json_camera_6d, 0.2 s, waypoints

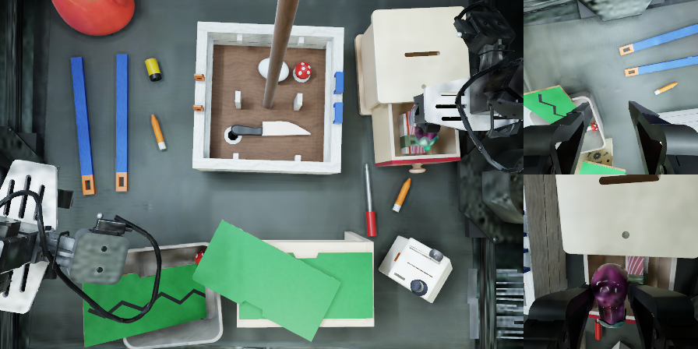R 248 -84 578, -22 -3 98, 98 -4 22, 31. L -254 62 485, -3 3 100, 18 -98 4, 42. Camera 701, 3 -3 -100
{"right": {"position": [0.248, -0.084, 0.578], "rotation": [-0.033, -0.999, -0.036, 0.975, -0.040, 0.218], "gripper": 0.031}, "left": {"position": [-0.254, 0.062, 0.485], "rotation": [-0.984, -0.179, -0.026, 0.178, -0.983, 0.040], "gripper": 0.042}}

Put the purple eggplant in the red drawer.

{"right": {"position": [0.245, -0.082, 0.597], "rotation": [-0.034, -0.999, -0.020, 0.980, -0.037, 0.194], "gripper": 0.000}, "left": {"position": [-0.254, 0.063, 0.485], "rotation": [-0.983, -0.180, -0.026, 0.179, -0.983, 0.040], "gripper": 0.042}}
